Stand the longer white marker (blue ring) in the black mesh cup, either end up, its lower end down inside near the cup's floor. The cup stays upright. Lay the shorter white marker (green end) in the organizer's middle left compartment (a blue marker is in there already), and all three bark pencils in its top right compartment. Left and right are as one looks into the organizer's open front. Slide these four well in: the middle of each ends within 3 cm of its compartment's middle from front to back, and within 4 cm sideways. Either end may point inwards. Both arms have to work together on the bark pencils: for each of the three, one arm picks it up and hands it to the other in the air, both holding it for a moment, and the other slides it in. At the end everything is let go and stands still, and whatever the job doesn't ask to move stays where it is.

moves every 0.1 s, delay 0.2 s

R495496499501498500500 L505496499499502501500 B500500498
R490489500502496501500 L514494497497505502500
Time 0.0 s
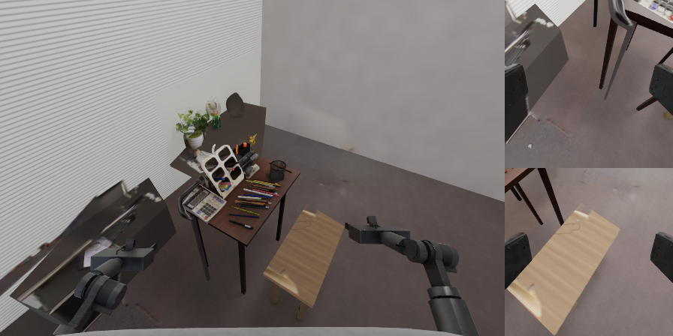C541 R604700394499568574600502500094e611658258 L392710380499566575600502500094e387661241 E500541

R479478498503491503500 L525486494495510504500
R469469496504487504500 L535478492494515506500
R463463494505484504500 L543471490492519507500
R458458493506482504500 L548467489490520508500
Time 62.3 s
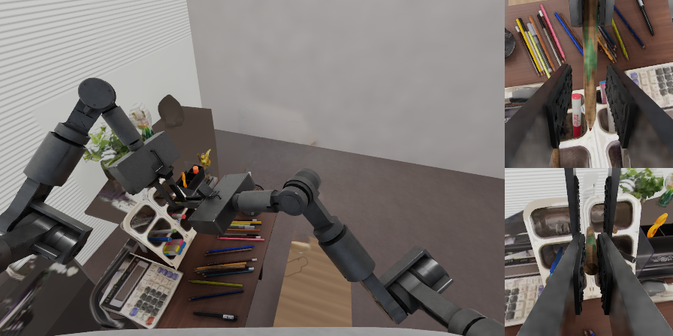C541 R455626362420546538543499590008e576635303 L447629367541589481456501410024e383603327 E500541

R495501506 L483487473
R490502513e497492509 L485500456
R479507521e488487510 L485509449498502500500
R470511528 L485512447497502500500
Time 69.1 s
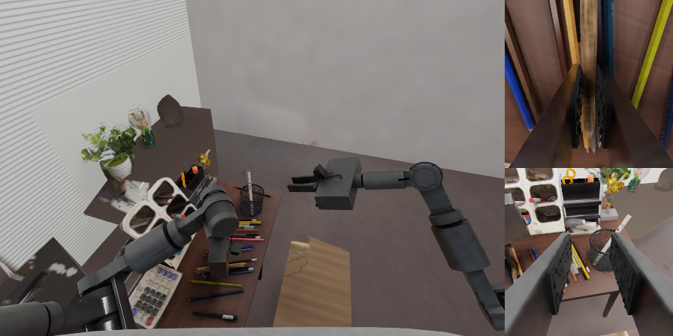C541 R529626380420546539544500590028e629636299 L480678345503600500502500400008e418632307 E500541

R458492481 L477448514496518483500
R448490477 L471449518496517482500
R443489475 L469449520496517482500e456475523
R441488473 L467452523497514485500e459469523
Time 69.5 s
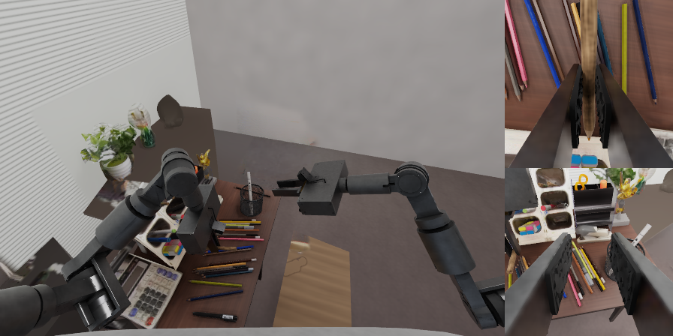C541 R512624372420546539544501590028e620637301 L471656350524597491478497402008e407624315 E500541

R442488474 L465454526498511489500
R442489474 L468461526499508492500
R441489474 L470466525499506494500
R445496485 L479477517499503497500
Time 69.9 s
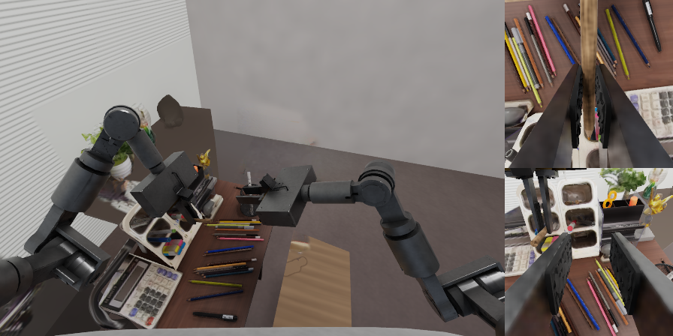C541 R491620362420546539544501590028e604637304 L458639359538591484461500408008e394614322 E500541

R450504495 L488486511499501498500
R467508501e471501494 L495494505
R480507504e482501495 L499499501
R491503504
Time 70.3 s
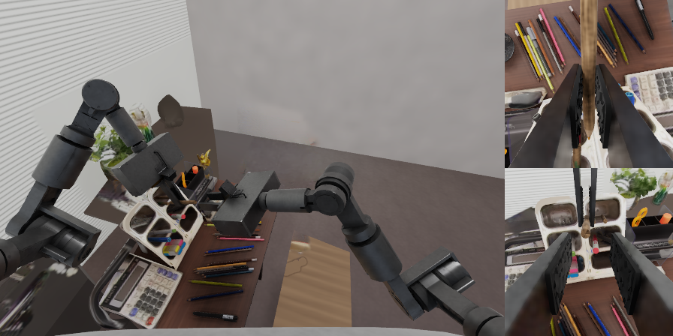C541 R467619356420546539543500590028e586636305 L450630365541589480457500410008e389605326 E500541

hold
hold
hold
R496502502
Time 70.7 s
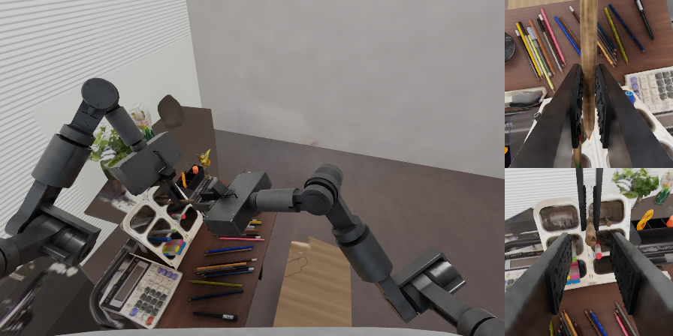C541 R465621358420546539544501590028e582636304 L450630365541589480457500410008e389605327 E500541

R492504504501499499500
R486507507
R482509509
R485507506
R490505504
